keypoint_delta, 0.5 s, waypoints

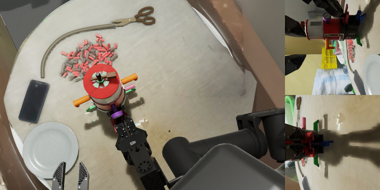R -65 898 115, -31 70 65, -90 0 -43, 8. L -181 792 -12, -1 15 99, -100 -3 -1, 40. Camera 1005, 0 98 22, 100 0 0

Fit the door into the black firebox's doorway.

R507523483483467521497467528 L500500500495500500504500500
